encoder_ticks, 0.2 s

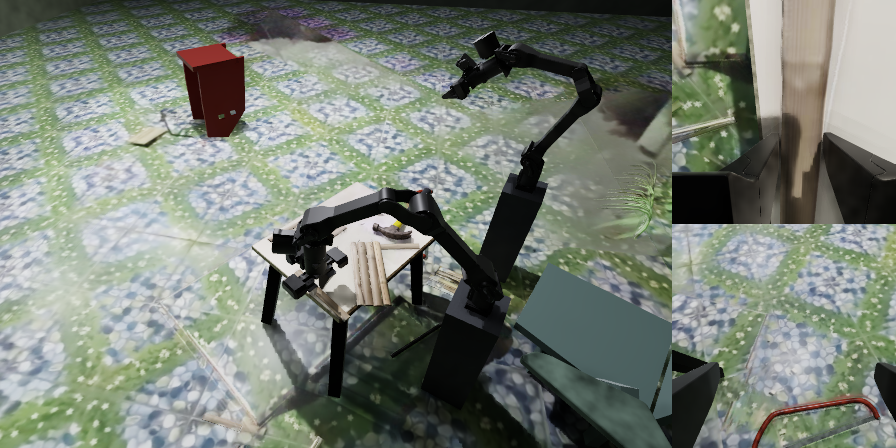R joints 0 70 74 -45 0 -1, 351 -309 289, 76 0 -65, 2 -100 1, 86. L joints 25 132 105 -63 0 42, 400 496 12, 0 0 -100, -28 -96 1, 24. Camera 13 1044 862, 38 -64 -67, -86 -51 0
2050,2840,2894,1537,2044,2036,86,2333,3555,3240,1337,2051,2521,24

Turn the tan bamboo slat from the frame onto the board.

2050,2840,2894,1537,2044,2036,86,2333,3551,3245,1329,2051,2521,19
